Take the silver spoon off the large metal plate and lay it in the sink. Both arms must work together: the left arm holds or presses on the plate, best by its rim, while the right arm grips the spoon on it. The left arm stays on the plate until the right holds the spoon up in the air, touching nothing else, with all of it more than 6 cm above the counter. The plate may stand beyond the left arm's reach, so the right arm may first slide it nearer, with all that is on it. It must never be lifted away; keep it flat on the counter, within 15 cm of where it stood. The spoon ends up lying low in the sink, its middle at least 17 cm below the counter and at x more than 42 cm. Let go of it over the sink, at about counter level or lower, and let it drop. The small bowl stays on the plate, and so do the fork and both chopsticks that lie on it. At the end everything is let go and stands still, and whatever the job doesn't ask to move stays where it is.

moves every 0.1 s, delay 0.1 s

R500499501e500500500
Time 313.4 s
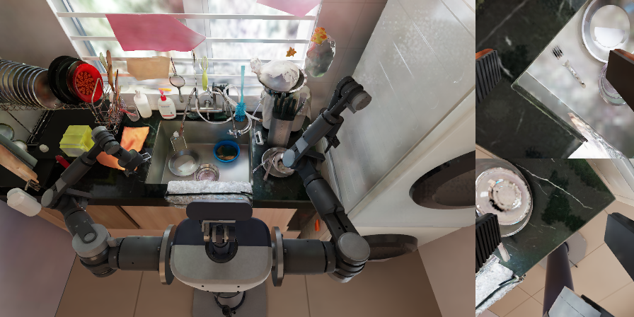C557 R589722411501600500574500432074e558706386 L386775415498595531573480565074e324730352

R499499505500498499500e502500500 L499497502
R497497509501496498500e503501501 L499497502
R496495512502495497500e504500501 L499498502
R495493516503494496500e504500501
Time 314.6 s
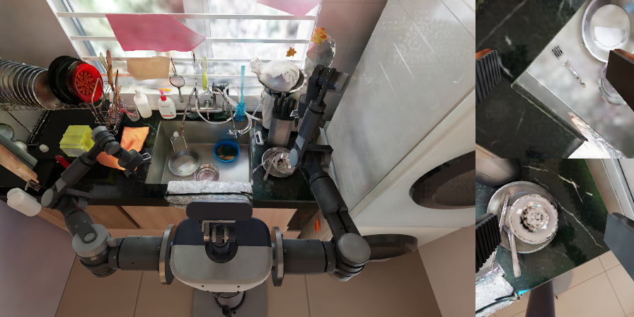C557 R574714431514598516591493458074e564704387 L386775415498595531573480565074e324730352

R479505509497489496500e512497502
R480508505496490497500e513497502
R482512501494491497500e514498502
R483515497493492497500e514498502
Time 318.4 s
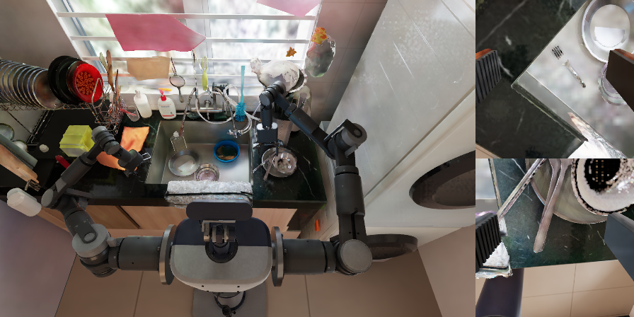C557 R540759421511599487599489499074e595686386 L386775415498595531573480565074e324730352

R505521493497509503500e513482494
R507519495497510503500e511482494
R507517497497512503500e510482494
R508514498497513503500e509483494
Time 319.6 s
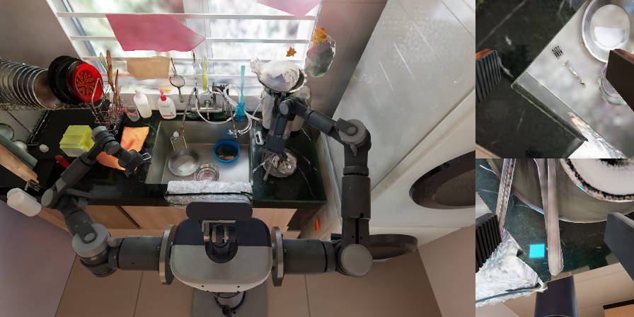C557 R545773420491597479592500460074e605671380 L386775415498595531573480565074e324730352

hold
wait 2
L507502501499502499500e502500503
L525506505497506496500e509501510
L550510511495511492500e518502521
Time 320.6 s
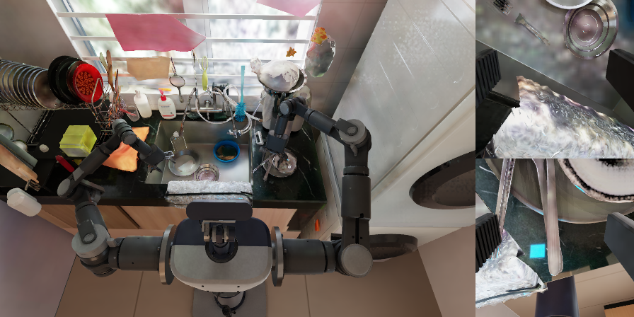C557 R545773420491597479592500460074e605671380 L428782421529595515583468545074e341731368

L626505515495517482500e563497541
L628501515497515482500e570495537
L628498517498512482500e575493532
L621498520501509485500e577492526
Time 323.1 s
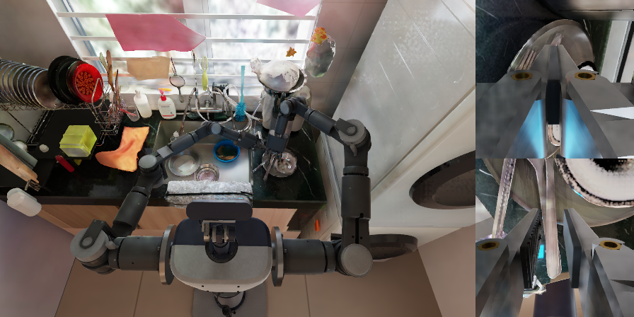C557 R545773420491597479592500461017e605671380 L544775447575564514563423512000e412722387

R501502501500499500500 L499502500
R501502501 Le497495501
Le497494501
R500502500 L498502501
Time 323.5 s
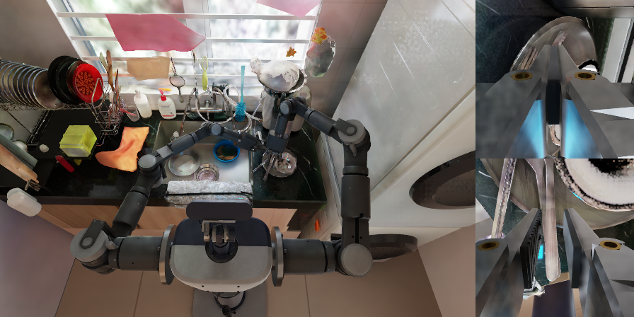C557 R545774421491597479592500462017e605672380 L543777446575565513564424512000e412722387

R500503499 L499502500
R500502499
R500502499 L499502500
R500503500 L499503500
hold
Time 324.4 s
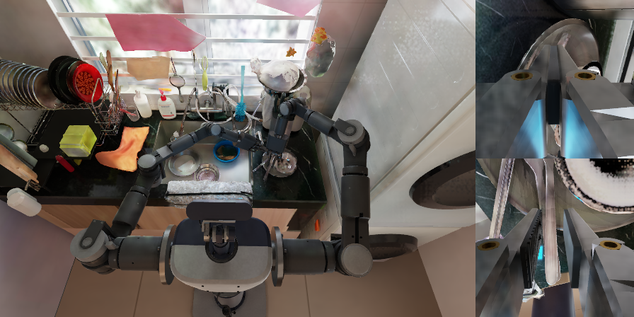C557 R545775421492597479593500462017e605672381 L543778446575565514564424512000e411722387

R500503499 L500503500
R500502499 L500502500
R500502500 L500502500e498495501
R500502500 L499503500e498495501
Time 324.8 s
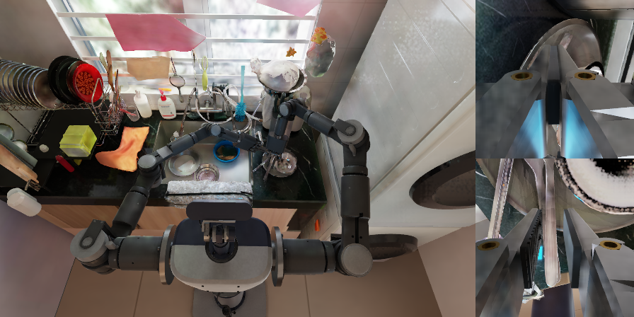C557 R545776420492597479593500462017e605672381 L543779446575565513563424513000e411722387

L498504500
R500502499 L499502500
R500503499 L500502500
L500502500
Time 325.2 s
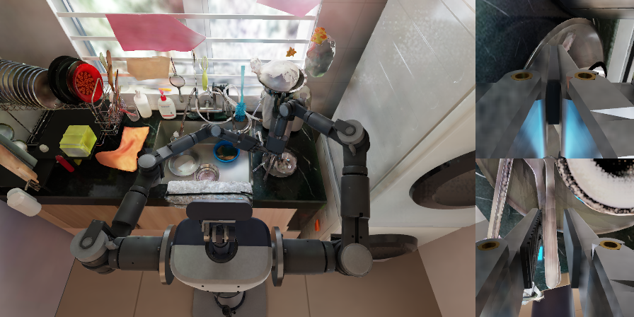C557 R545777420492597479593500462017e605673381 L543779446575565514563424512000e411722388

R500501500 L500502500
R500502500 L500502500
hold
R499502499 L500501500
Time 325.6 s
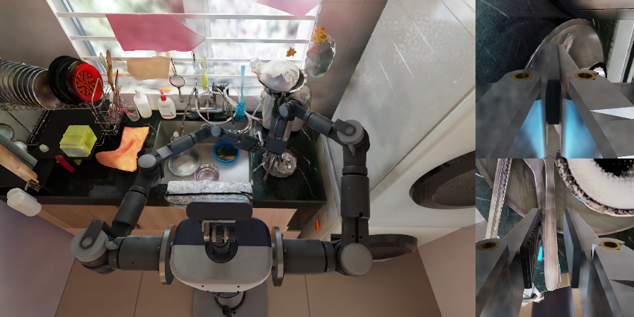C557 R545777420492597479593500462017e605673381 L543779446575565514563424512000e411722388

R499503499 L499502500
hold
L500501500
L500502500
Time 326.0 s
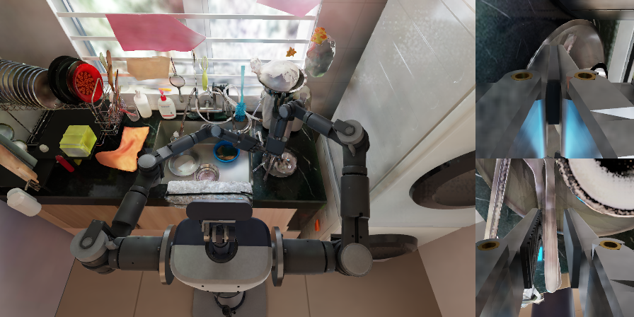C557 R545778420492597479593500462017e605673381 L543780446575565514563424512000e411722387

L500502500
L500502500
hold
Le499496501
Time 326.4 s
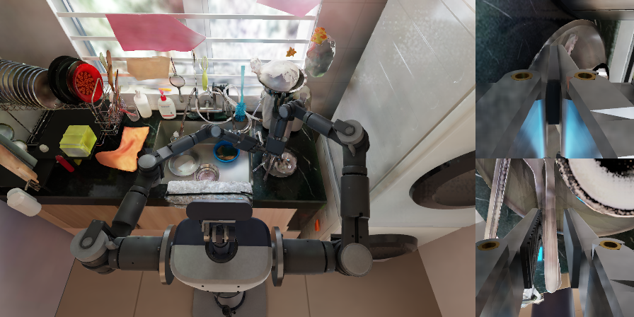C557 R545778420492597479593500462017e605673381 L543780446575565514563424512000e411722387

L500502500e499495501
L500500500
L500500500
hold
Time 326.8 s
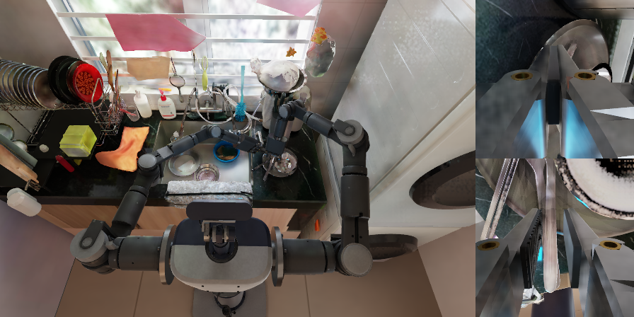C557 R545778420492597479593500462017e605673381 L543780446575564514563423512000e411721388

hold
hold
hold
hold
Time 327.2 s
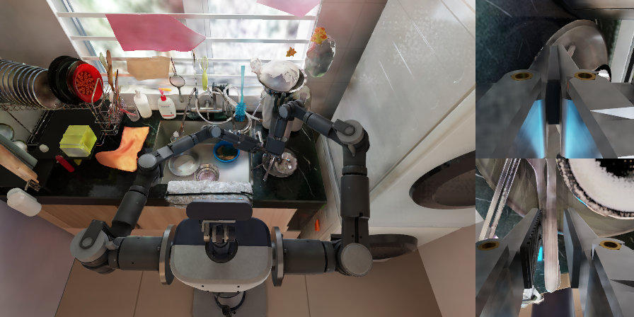C557 R545778420492597479593500462017e605673381 L543781446575564514563423512000e411721388

hold
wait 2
R500501500
R499502499500502501500
hold
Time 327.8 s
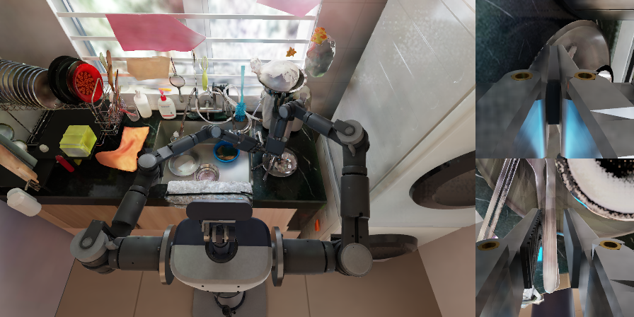C557 R544779420491597479592500462017e605673381 L543781446575564514563424512000e411721388

R500501499
R499502500
hold
R500501500
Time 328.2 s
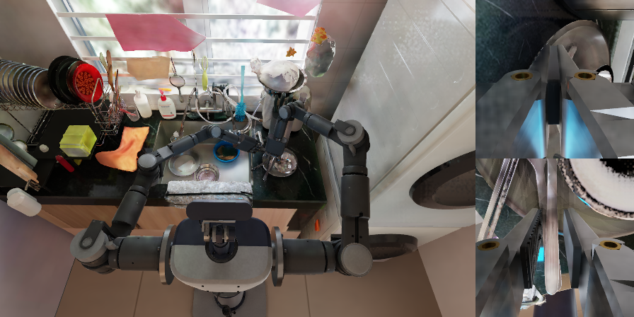C557 R544779420491597479592500461017e605674381 L543781446575564514563424512000e411721388

R499502499
hold
R500501499
R500502500
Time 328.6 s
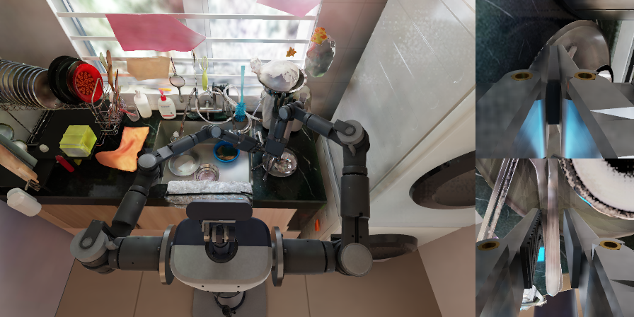C557 R544780419491597479592501461017e605674381 L543781446575564514563424512000e411721388

hold
R500502500
R500502499
hold
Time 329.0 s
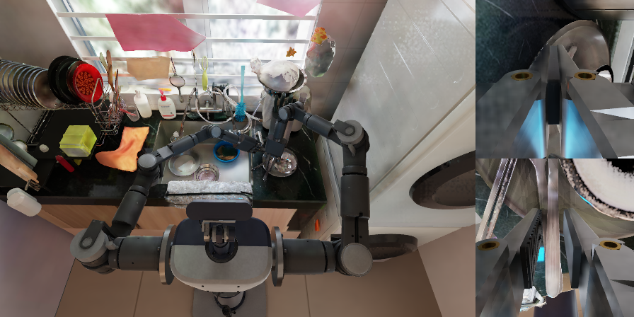C557 R544780419491597479592501461017e605674381 L543781446575564514563424512000e411721388

R500501500
R499502500
R500503500
R500502499
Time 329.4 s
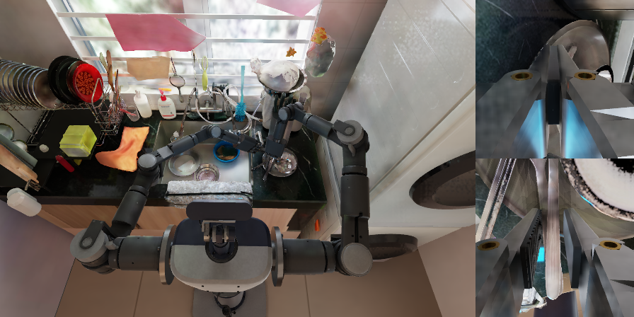C557 R544781419491597479592501461017e605674382 L543781446575564514563424512000e411721388

hold
R499502500
R500502500
R500500500
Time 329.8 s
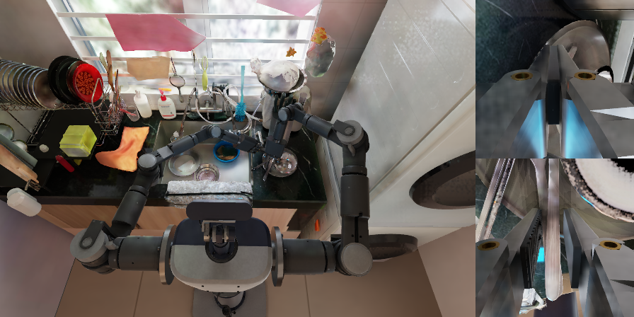C557 R544782419491597479592501461017e605675382 L543781446575564514563423513000e411721388

hold
hold
hold
R500500500500500500484 L500501500
R500500500500500500484
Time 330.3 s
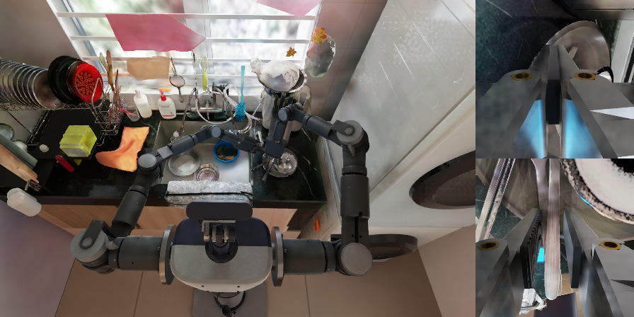C557 R544782419491597479592501461009e605675382 L543781446575564514563423513000e411721388

R500500500500500500492
R500500500500500500491
R500500500500500500491
hold
R498496498
R497493497
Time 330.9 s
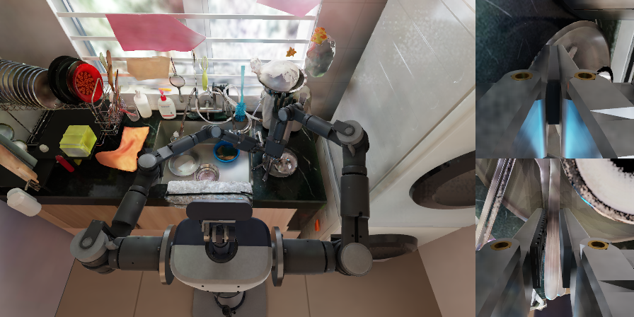C557 R544781419491597479592500461010e605674381 L543781446575564514563423513000e411721388

R495493494
R493495490
R494496491
R495496491
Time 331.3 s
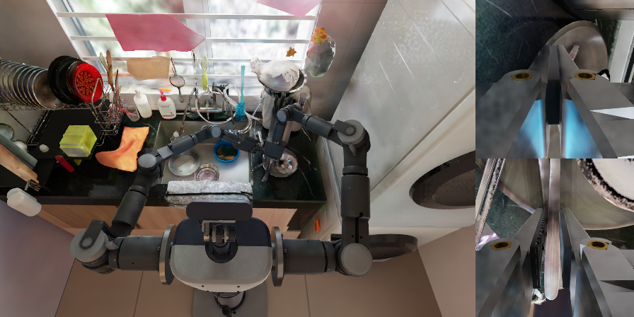C557 R543780415492597479592499461010e605672381 L543781446575564514563423513000e411721388

R494495490
R494495489
R496496493
R496496493
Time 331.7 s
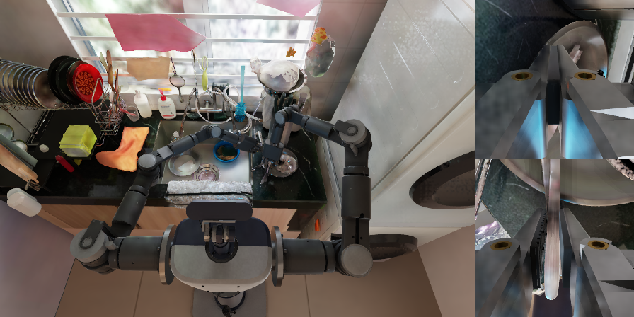C557 R540779411492597479592499461010e605670380 L543781446575564514563423513000e411721388

R494494491
R493493490499500500491
R493490488
R493487487498499499491
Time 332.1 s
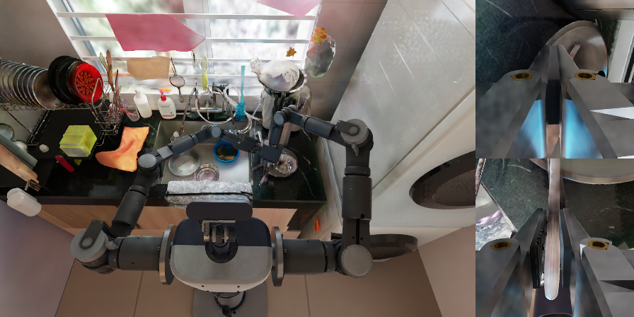C557 R538776407491597478592499460010e605668379 L543781446575564514563423513000e411721388

R495482491
R494480494498500500491
R496475498
R497470502
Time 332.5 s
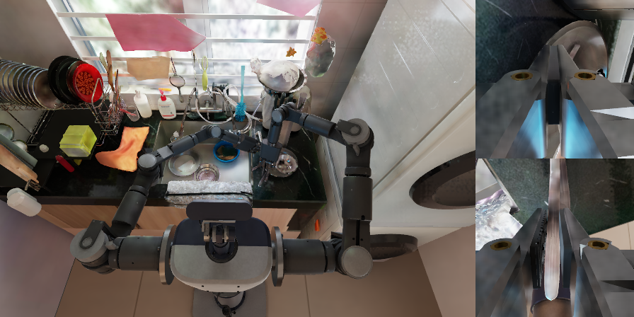C557 R537768404492596475592497461010e604664377 L543781446575564514563423513000e411721388

R495460504502500501491
R493452505504500502491
R491450506505499502491
R491449507504499502491
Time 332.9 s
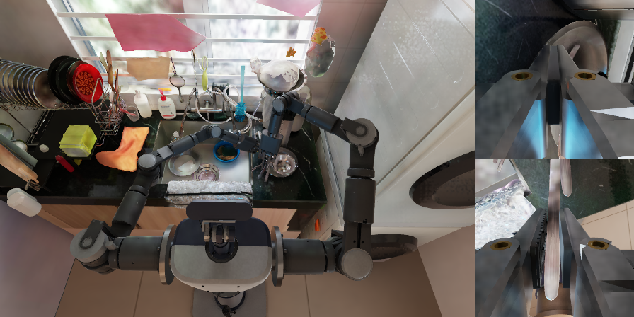C557 R534750405491597478592500461010e603657373 L543781446575564514563423513000e411721388

R490450507504500503491
R490449507504500503491
R494471504
R497492502
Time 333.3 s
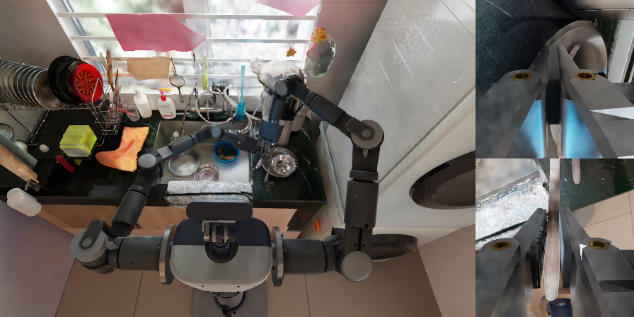C557 R531731408488598483592505461010e601650369 L543781446575564514563423513000e411721388

hold
hold
hold
L501495500
L501488500
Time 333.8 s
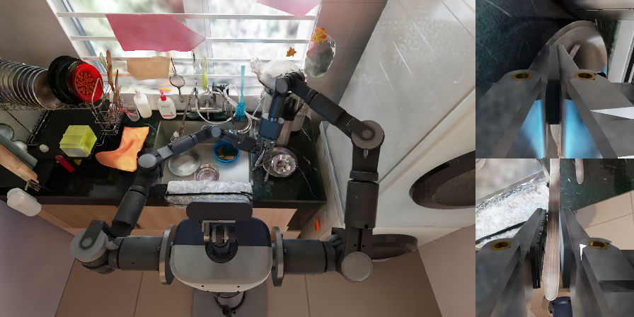C557 R531731408488598483592505461010e600650368 L543780447575564514563423512000e410720388

L492481497
L483477493
L470472489500499502500
L460468487500498503500
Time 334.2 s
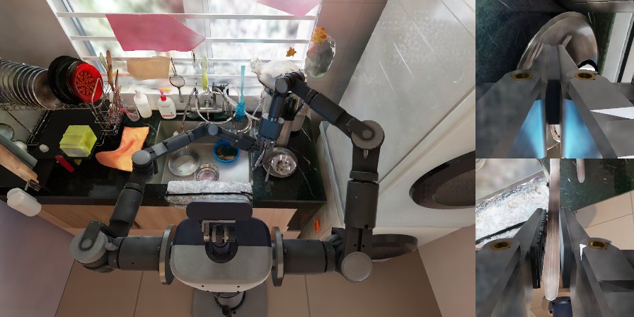C557 R531731408488598483592505461010e600650368 L537772442574566513564425514000e402713389

L456465488500498503500
L456466487500498503500
L455466486500498504500
L456467487500498503500
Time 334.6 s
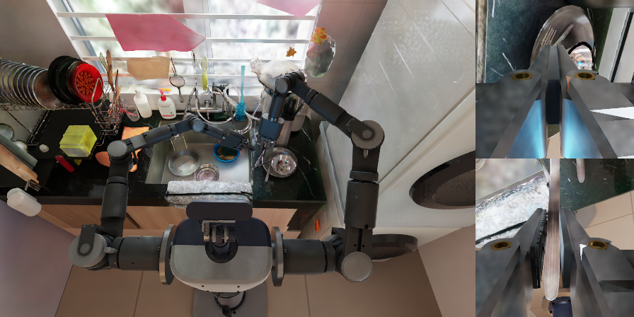C557 R531731408488598483592505461010e600650368 L519759436571569514567428517000e384699389

L457467487501498503500
L457468486500498503500
L456466486500498503500
L456467485500497503500
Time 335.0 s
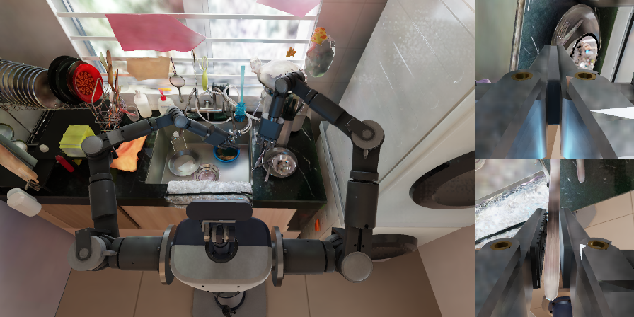C557 R531731408488598483592505461010e600650368 L501747429566573515571432519000e369687384

L457468484500498503500
L457467485500498503500
L457468486500497503500
L457468485500498503500
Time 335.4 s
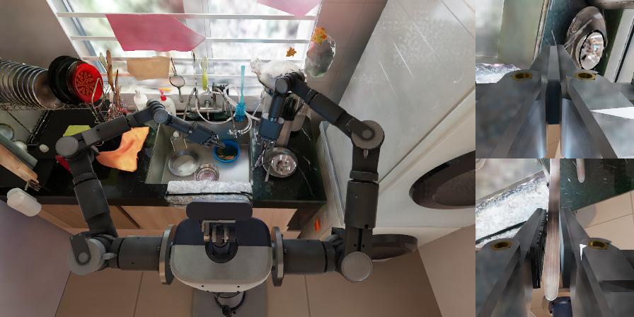C557 R531731408488598483592505461010e600650368 L483735422561577517574436522000e355678376

L457468485500498503500
L457468485500497502500
L476480492
L493493499
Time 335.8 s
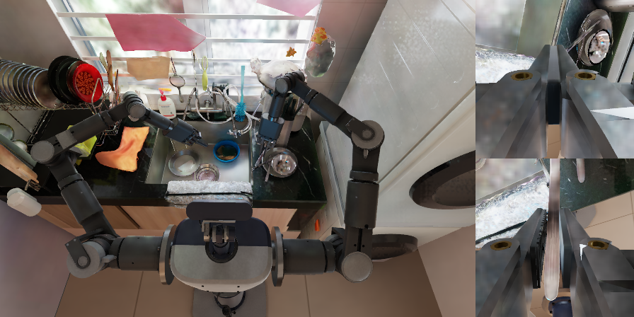C557 R531731408488598483592505461010e600650368 L467723417559579519575439524000e345674368

hold
hold
R496507505e495505504
R483525519502499500491e485518515
R468550534504499501491e474537527
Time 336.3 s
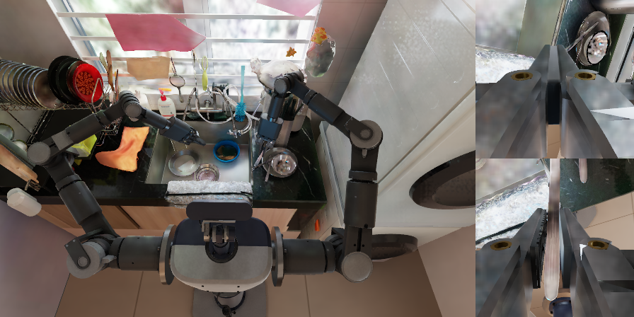C557 R528735412488598485592505462010e596655372 L467723417559579519575439524000e344673367

R454571540504499502491e464554533
R446587537503498503491e457568533
R440598529502498503491e453577527
R442598516501499504491e455576517
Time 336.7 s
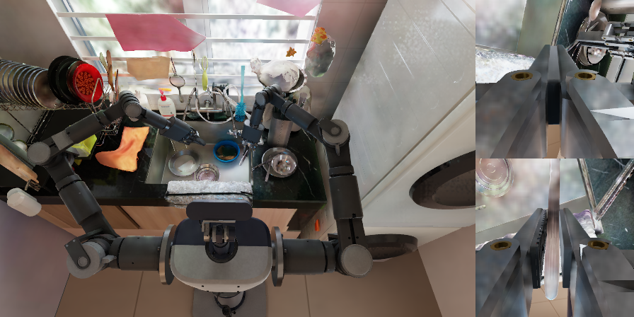C557 R508768430485599492593511464010e582677382 L467723417559579519575439524000e344673367

R447590504500500504491e460569508
R461571497e469555502
R477544494500499501491e481534499
R489519493e494513500
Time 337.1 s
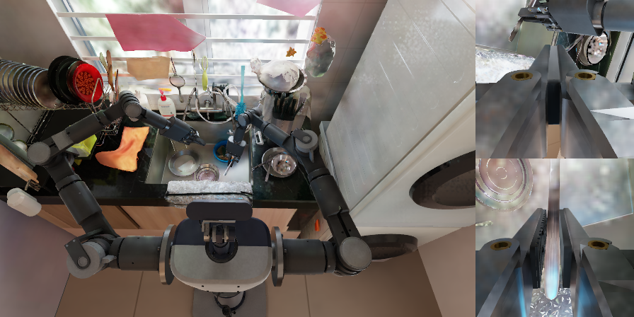C557 R491798432481598493592515465010e569699386 L467723417559579519575439524000e344673367

R498504497
hold
hold
hold
R500500500499500500529
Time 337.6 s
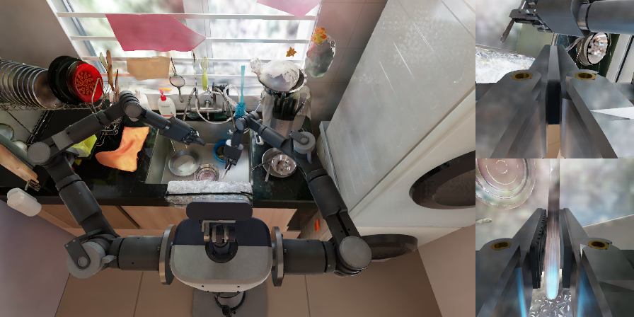C557 R490799431481598493593516466010e568702386 L467723417559579518575439524000e344673367

R500500500500500500529
R500500500500501500525
R501500500500500500507
hold
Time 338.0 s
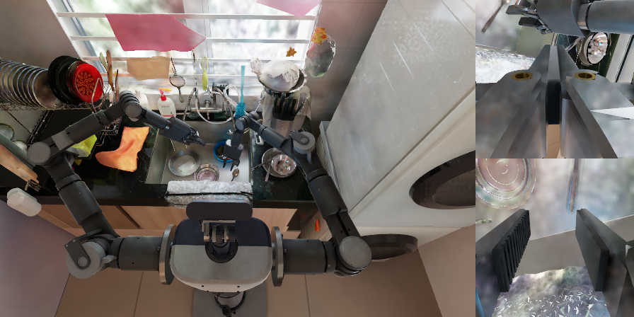C557 R490799431481598493592516465036e568702386 L467723417559579518575439524000e344673367

hold
hold
R501489498
R502478497
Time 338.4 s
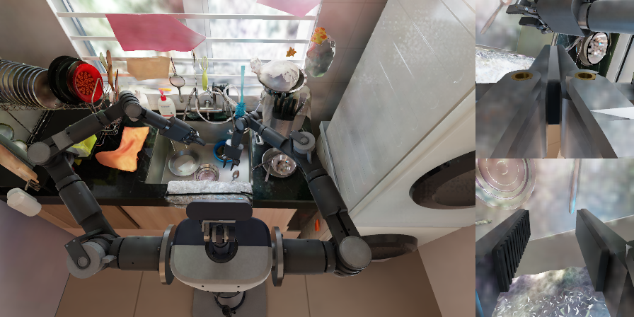C557 R490798431481598493593515466036e568700386 L467723417559579518575439524000e344673367

R504466498
R505459498
R505456498
R505456498
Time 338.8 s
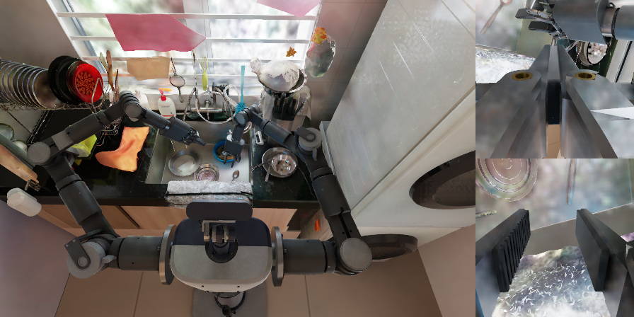C557 R492782429481598493593515466036e571691385 L467723417559579518575439524000e344673367

R505455498
R505456498e506481497
R503474500e504492499
R499492500
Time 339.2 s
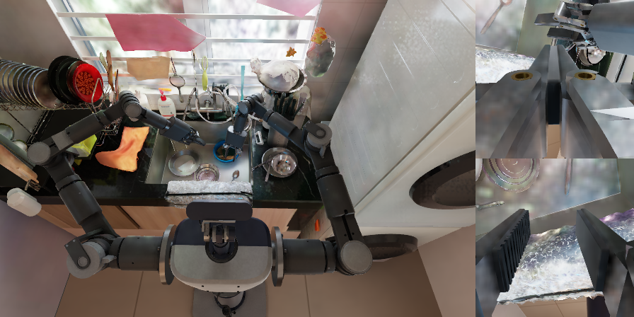C557 R493766427481598493593516466036e573684384 L467723417559579518575439524000e344673367

hold
hold
hold
hold
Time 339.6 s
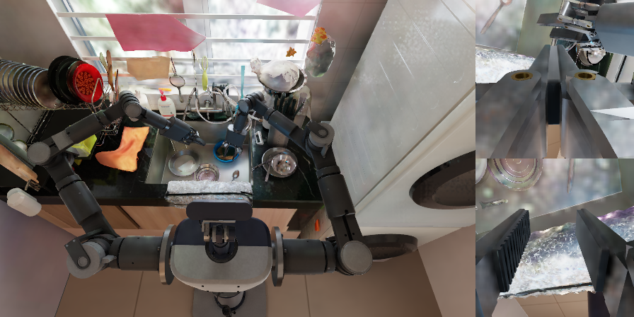C557 R493765427480598493593516466036e574683384 L467723417559579518575439524000e344673367

hold
hold
hold
hold
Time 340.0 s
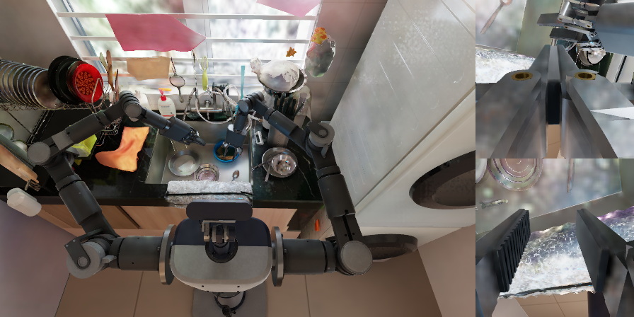C557 R493766427480598493593516466036e574683384 L467723417559579518575439524000e344673367

hold
hold
hold
hold
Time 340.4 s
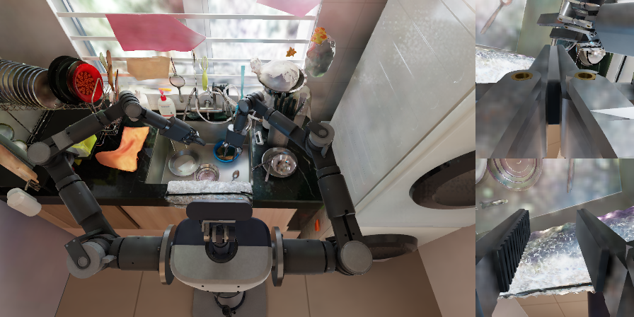C557 R493766427480598493593516466036e574683384 L467723417559579518575439524000e344673367

hold
hold
hold
hold
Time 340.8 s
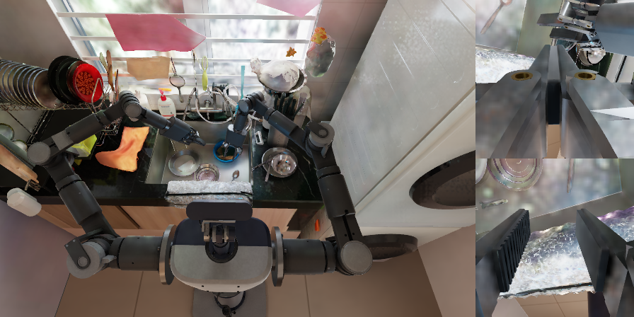C557 R493766427480598493593516466036e574683384 L467723417559579518575439524000e344673367

done
